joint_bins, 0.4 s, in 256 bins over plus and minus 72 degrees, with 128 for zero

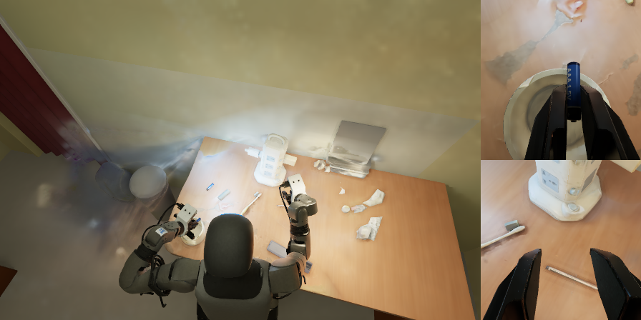R joints -43 -24 -9 -18 -39 85 76, 348 -191 152, 68 28 -68, 37 -93 -1, 38. L joints 3 69 21 -42 -75 68 0, 220 171 98, 50 -39 -77, -56 -82 6, 10. Camera -128 -25 1074, 56 3 -83, 5 -100 0

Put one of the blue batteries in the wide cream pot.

128 128 128 128 128 128 128 121 126 128 107 136 143 127 126 0
